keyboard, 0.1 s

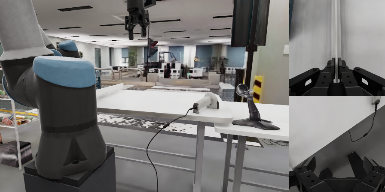R -32 -114 792, 5 100 3, 63 -1 -78, 85. L -330 175 963, 12 90 41, 96 0 -28, 4. Camera 225, 0 19 98, 100 0 0

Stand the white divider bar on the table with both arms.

R> a2 f6 w42 q3 L> x4
